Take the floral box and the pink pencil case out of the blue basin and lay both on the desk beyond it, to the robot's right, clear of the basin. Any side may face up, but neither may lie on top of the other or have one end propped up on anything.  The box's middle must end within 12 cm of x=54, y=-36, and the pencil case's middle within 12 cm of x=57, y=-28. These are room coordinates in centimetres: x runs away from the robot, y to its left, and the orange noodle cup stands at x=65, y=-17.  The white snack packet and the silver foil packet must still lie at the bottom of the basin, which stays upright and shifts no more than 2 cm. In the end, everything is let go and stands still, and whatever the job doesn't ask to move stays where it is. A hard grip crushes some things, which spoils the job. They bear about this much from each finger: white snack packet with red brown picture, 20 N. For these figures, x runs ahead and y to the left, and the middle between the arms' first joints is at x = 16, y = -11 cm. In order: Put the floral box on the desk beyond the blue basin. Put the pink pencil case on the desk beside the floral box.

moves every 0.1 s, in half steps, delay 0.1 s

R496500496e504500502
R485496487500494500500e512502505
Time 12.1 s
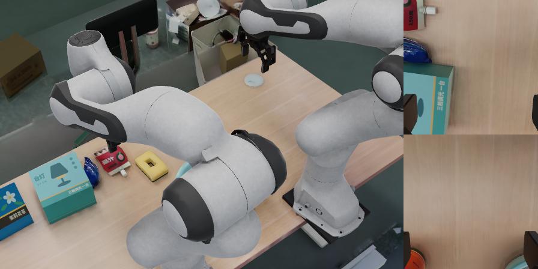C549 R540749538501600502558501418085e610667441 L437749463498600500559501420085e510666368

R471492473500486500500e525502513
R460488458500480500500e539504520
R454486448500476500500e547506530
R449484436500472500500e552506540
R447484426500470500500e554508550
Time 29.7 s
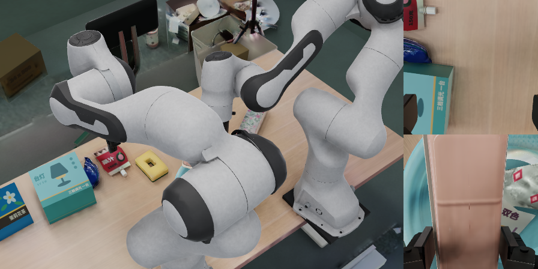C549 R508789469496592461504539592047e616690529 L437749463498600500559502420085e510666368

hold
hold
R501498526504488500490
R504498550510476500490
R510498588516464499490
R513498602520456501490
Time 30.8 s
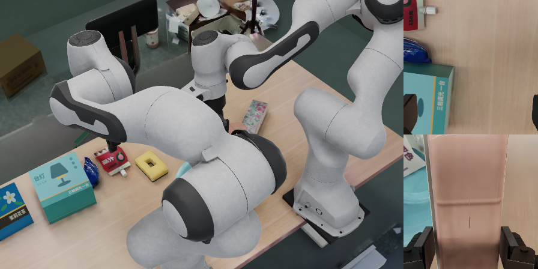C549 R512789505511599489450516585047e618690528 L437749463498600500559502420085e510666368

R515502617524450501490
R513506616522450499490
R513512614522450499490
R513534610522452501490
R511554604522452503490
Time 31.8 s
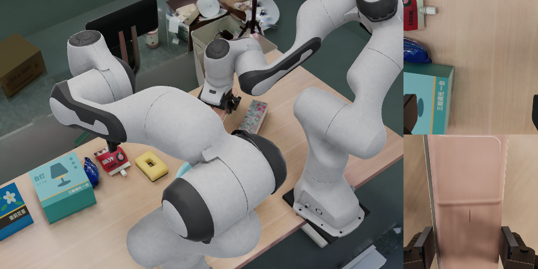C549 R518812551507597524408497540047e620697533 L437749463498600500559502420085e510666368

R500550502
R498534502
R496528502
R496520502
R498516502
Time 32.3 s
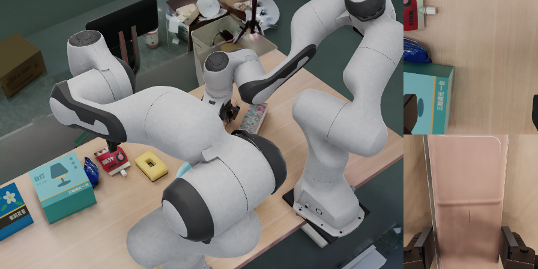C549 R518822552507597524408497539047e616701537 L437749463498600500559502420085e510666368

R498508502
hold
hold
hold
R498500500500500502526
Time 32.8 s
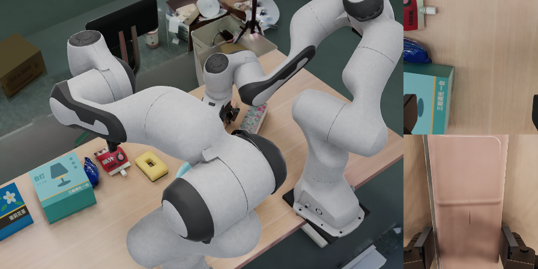C549 R518824552507597524408497540047e615702538 L437749463498600500559502420085e510666368

R498500500500500502526
R498500500500500502526
R502502500500500500519
R502478494500500500512
R500456490
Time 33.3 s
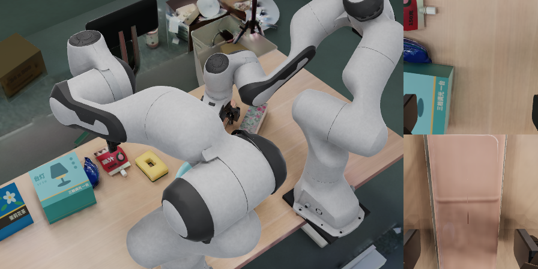C549 R517823552506597524408496540072e616702537 L437749463498600500559502420085e510666368

R499416486494500500500
R501394488488500501500
R502374492482500503506
R508372492480500505506
R504374492478498505507
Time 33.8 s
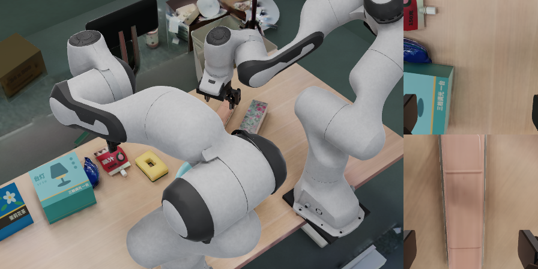C549 R516800550503599516409497540079e624696529 L437749463498600500559502420085e510666368

R504376494478498505500
R500402492480500503500
R500424492486500501500
R500466492492498500500
R500490496
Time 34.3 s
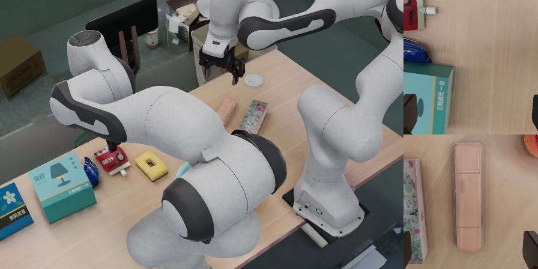C549 R516774549499600501409499541084e633696524 L437749463498600500559502420085e510666368

R502504496
R502502498
hold
hold
hold
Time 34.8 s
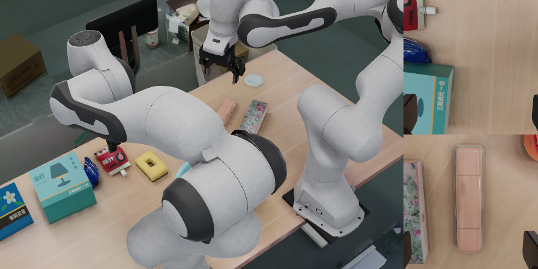C549 R516774549499600500408499540084e633697524 L437749463498600500559502420085e510666368

hold
hold
hold
hold
hold
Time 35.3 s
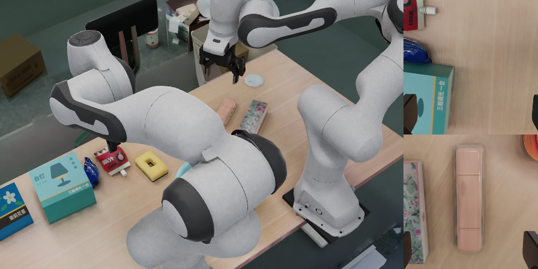C549 R516774548499600500408499540084e633697524 L437749463498600500559502420085e510666368

hold
hold
hold
hold
hold
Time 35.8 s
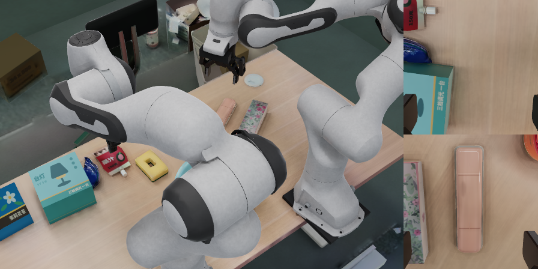C549 R516774548499600500408499540084e633697524 L437749463498600500559502420085e510666368

done
